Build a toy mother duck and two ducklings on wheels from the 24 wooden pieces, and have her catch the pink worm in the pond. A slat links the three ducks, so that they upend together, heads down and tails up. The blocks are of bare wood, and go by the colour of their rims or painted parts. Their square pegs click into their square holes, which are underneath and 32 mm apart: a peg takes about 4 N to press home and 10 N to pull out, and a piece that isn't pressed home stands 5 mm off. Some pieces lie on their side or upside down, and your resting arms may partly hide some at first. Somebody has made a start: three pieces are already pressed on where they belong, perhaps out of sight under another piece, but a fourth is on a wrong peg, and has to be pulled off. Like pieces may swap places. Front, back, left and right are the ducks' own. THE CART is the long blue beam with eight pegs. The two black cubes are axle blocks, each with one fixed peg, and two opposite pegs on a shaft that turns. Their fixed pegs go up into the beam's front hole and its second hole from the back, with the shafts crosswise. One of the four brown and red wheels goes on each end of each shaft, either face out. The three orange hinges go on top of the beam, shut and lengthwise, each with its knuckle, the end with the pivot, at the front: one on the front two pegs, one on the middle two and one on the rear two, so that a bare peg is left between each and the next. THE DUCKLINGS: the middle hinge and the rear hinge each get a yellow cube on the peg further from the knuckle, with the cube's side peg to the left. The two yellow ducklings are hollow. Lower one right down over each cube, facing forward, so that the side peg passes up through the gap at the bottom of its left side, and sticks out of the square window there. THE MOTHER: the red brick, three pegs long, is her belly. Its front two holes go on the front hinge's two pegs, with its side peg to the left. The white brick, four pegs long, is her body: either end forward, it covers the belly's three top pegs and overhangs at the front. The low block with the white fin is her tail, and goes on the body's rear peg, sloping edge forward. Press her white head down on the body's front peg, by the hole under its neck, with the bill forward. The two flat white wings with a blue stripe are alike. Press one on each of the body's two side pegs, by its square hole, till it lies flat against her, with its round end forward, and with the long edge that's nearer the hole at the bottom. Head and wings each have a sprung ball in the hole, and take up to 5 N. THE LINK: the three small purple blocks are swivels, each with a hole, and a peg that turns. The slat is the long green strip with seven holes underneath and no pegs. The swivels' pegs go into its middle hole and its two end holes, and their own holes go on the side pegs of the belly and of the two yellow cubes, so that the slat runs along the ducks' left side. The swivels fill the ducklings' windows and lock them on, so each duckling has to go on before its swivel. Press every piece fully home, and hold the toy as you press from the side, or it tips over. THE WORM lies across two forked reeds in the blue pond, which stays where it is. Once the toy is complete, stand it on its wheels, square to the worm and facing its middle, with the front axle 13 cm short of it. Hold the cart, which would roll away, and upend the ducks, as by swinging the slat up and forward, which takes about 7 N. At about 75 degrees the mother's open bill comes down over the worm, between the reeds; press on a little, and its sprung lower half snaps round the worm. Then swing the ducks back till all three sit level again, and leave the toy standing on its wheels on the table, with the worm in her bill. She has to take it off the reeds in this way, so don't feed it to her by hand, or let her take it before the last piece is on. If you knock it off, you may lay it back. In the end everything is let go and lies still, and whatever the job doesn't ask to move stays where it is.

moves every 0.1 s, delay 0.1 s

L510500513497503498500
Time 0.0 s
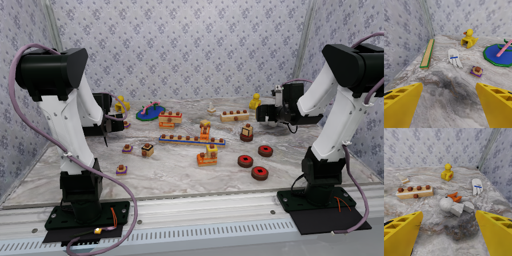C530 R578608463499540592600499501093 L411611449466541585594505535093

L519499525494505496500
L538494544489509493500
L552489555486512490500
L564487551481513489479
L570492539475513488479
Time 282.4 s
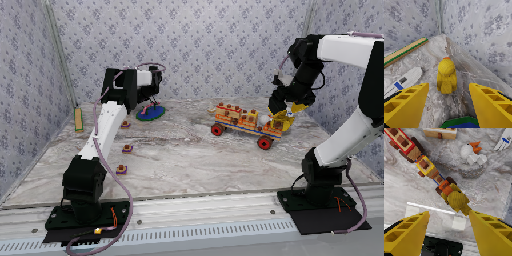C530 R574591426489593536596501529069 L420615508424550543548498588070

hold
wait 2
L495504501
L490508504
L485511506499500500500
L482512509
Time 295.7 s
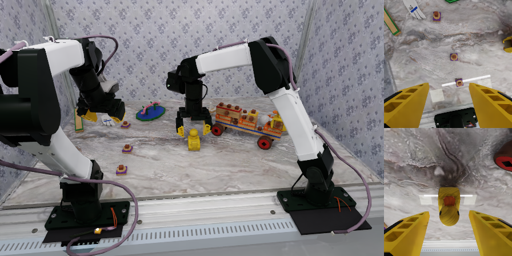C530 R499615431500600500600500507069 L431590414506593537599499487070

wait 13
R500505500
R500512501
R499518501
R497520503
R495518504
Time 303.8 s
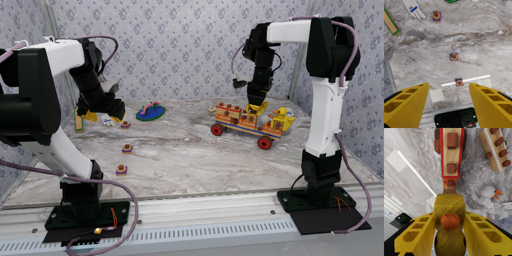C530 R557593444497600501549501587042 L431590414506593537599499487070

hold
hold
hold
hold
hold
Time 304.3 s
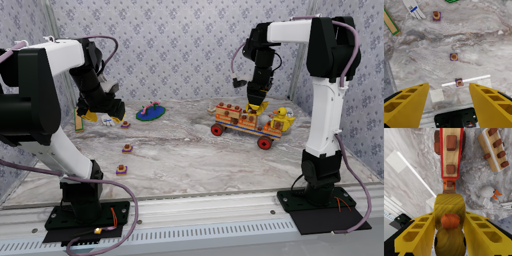C530 R556593444497600502549500587042 L431590414506593537599499487070

hold
R500503500498500500490
R499506501497500499490
R500508501497500499490
R500507501497500499490
R500507501497500499490
R500507501497500499490
R500507501497500499490
R500507501497500499490
R500507501497500499490
R500506501
R500504501
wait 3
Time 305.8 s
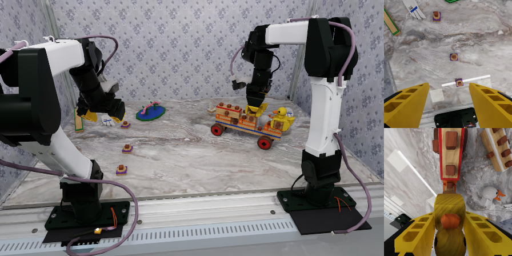C530 R556595445497600499549502587042 L431590414506593537599499487070

R500506499
R501512499
R501512499
R501516498
R500515498
R501516497
R501512498
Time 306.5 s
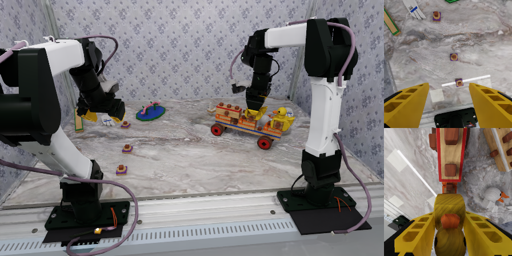C530 R556598444497600499549502587042 L431590414506593537599499487070

R501510497
R501510497
R501511497
R501511496
R501510496
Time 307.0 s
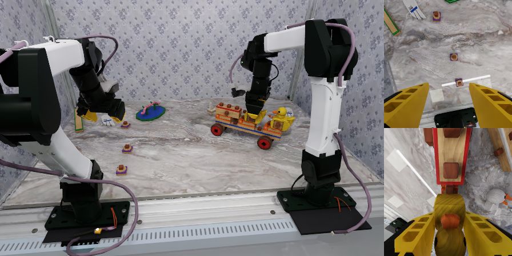C530 R556602444497600499549502587042 L431590414506593537599499487070

R501510496
R502509496
R502509496
R502509496
R501509496
R501509495
R501509496
R501509496
R502511495499500499490
R502513494
R503515493498500498490
R503516492497500498490
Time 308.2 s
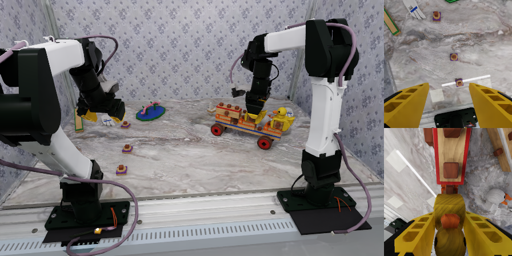C530 R556602444497600500549502587042 L431590414506593537599499487070

R503516493497500498490
R503516493497500498490
R503516493497500498490
R503516493496500498490
R503516493496500498490
R503516493497500498490
R503516493497500498490
R503516493497500498490
R504518492496500498490
R504521490495500497490
R505523489494500497490
R505526488493500496490
R505525488493500496490
R505525488493500496490
R505525488493500496490
R505525488493500496490
R505525488493500496490
R505525488493500496490
R505525488493500496490
R505525488493500496490
R506528487492500496490
R507530485491500495490
R507532484490500495490
R507533484489500495490
R508535483489500494490
R508536482488500494490
R508536482488500494490
R508536482488500494490
R508536482488500494490
R508536482488500494490
R508536482488500494490
R508536482488500494490
R508536482488500494490
R508536482488500494490
R506527486491500496490
R504518491494500497490
R502509495497500498490
R500502498499500500490
R500502498499500500520
R500503498499500499520
R500503498499500499519
R500503498
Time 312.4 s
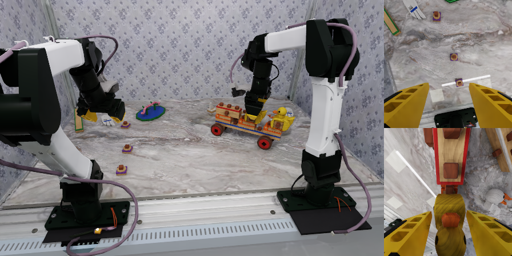C530 R556602445497600500550501587061 L431590414506593537599499487070

R500502497
R500502497
R500486498500498501500
R500470499500497502500
R500443500505487511500
R500423499509478518500
R497428509511469523500
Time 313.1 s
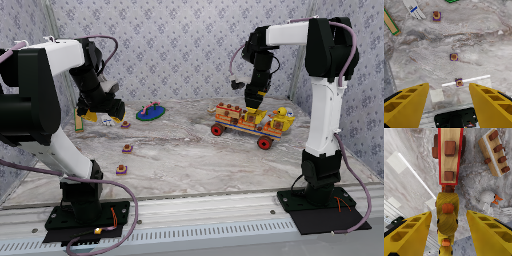C530 R555596446494600502547501588061 L431590414506593537599499487070

R493435520514463525500
R484471538511463522500
R478510553505465517500
R477546558499471513500
R479558557499476511500
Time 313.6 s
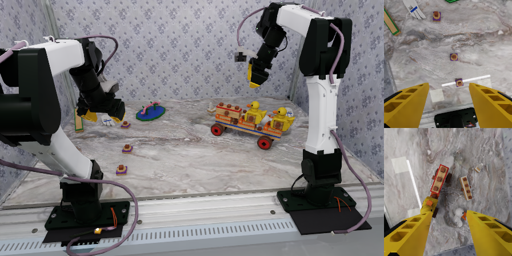C530 R551580464465593508512496599061 L431590414506593537599499487070

R483558552502480511500
R484554553506482512500
R486553547506485511500
R488553541505487511500
R490544526502490508500
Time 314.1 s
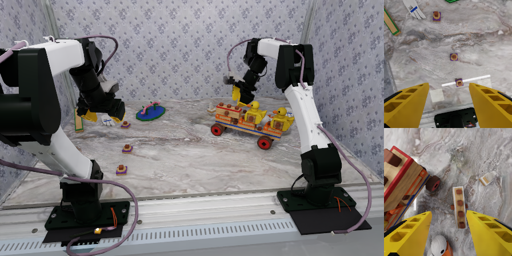C530 R545606481456590494492502600061 L431590414506593537599499487070

R490535516501492506500
R494517508501495505500
R496503504502496504500
R498496503502497504500
R498495502502498503500
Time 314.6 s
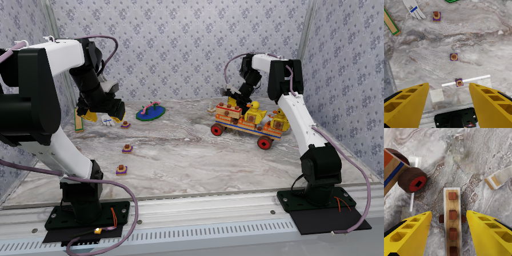C530 R543621487453588490485503599061 L431590414506593537599499487070

R498498500501498503500
R499500498499498503500
R500500498
R499501498
R500501498
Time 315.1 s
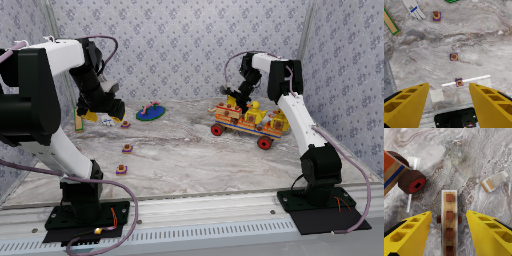C530 R542620488451586491482500598061 L431590414506593537599499487070

R501500498
hold
hold
hold
hold
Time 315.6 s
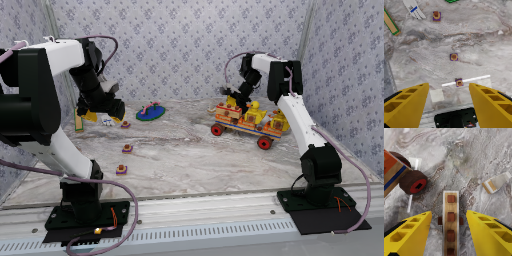C530 R542620488450586490482501598061 L431590414506593537599499487070

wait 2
R498505501
R494511501
R491517501
R488521502
R488517506503501500500
R486512508505501500500
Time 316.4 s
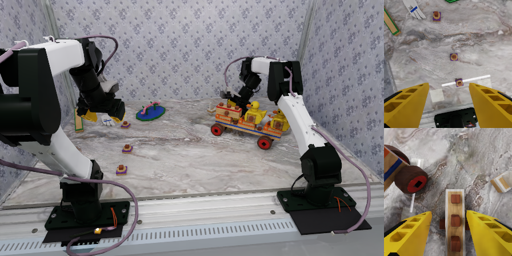C530 R542625486450586487482505598061 L431590414506593537599499487070

R487507507505501500500
R492503506504501499500
R496498505503501498500
R497496505503502498500
R497496505503502498500
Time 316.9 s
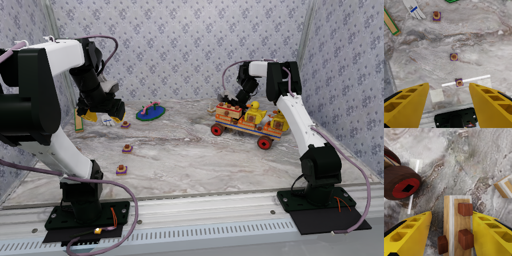C530 R539628487449585488481503598061 L431590414506593537599499487070

R497496505503501498500
R497496505504501498500
R498496504504500499500
R499496503503500499500
R500493502
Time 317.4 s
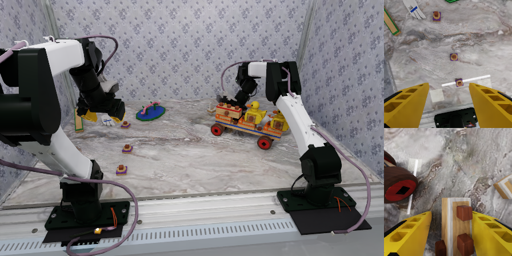C530 R539629487450586489483503598061 L431590414506593537599499487070

R501493502
R500493502
R500494502
R500495501
R499496501
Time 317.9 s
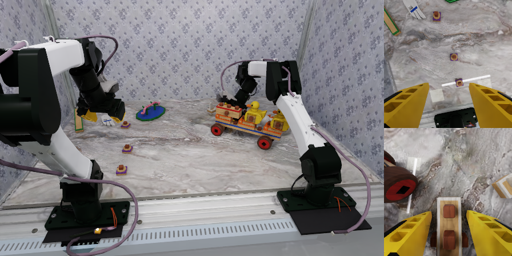C530 R539629488451587490483502599061 L431590414506593537599499487070

R499497501
hold
hold
R500500500500500501460
R500500500500500501460
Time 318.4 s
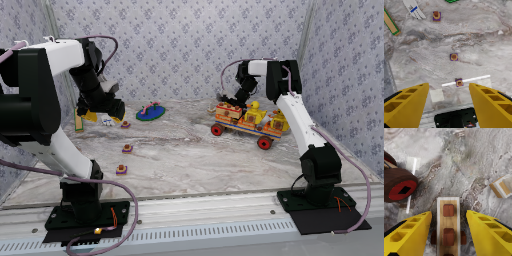C530 R539628488451587491483501599052 L431590414506593537599499487070

R500500500500500501460
R500500500500500500469
R500500500500500501469
R500500500500500501469
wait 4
R498485499502500501490 L509501514504504499500
R497471499504500502490 L518501529507508498500
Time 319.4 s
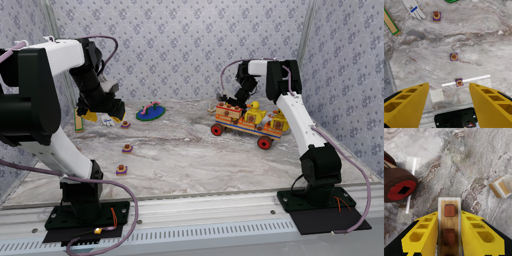C530 R539628488451587491483501599031 L431590414506593537599499487070

R492447498506504502490 L536501550513514496518
R488428498508509502490 L552500567519519494518
R483417491508514502490 L567496572523522491509
R478416486507516502490 L574492572526522489500
R477423480504520502490 L582489565526522487500
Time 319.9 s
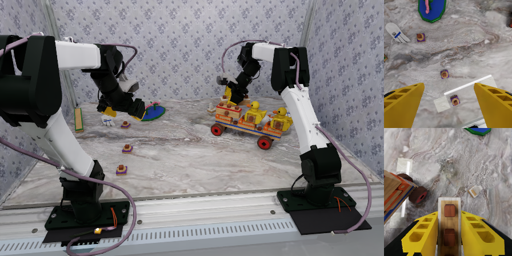C530 R537608488449586502489491599031 L443594428514590541595498470087

R478430479503524502490 L588487559526522485500
R481457469496532501490 L593486549525522484500
R480477464492539501490 L597483541525523482500
R483508466488540499490 L600481530524523481500
R486527476489539498490 L602479522523523480500
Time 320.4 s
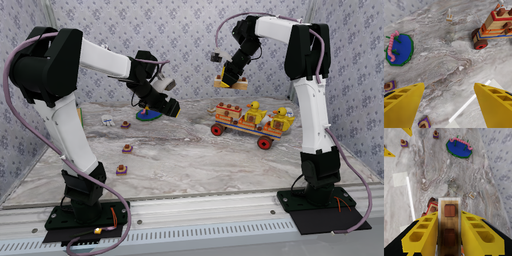C530 R526581469449585516519494598031 L478598445541575552580497441087

R492536494493532498490 L597478512521522480500
R498537506498525498490 L591477505520521480500
R499519517504517499490 L575474501518517481500
R498503520507511500490 L563474499516514483500
R497494519508506500490 L542474501512510486500
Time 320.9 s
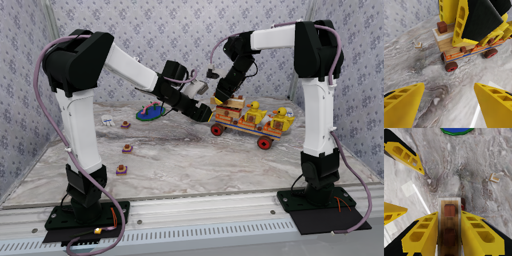C530 R524594459457589516546506589031 L509599446564559549562497422087

R498496515506504500490 L527477503509506489500
R499497513506503499490 L517480505507504491500
R499497513506503499490 L515482504506503492500
R499497511505502499490 L514485503505503493500
R499498507503501499490 L513486503504503494500
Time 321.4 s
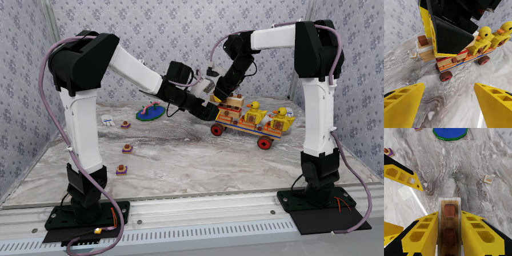C530 R524593462457588521549503587031 L514596446570552549558498419087

R499499504 L511488502504503495500
R499499503 L509491500503502496500
R498499502 L505495499502501498500
R499499502 L502499499
R498499501
